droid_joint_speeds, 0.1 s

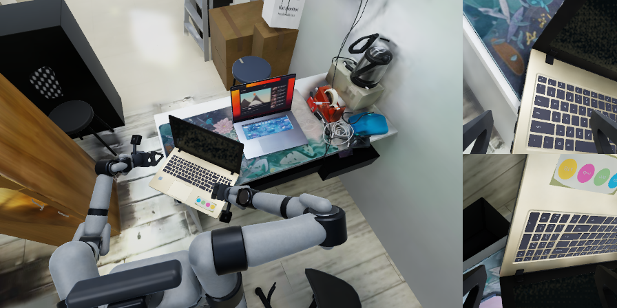R joints -67 83 -101 -125 -62 -1 -25, 310 -221 106, 43 16 -89, 32 89 31, 89. L joints -15 18 -10 -101 41 64 -12, 561 63 112, 46 -61 -64, -45 -79 43, 81. Camera -45 -167 1048, 50 -11 -86, -22 -98 0

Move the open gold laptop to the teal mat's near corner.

done
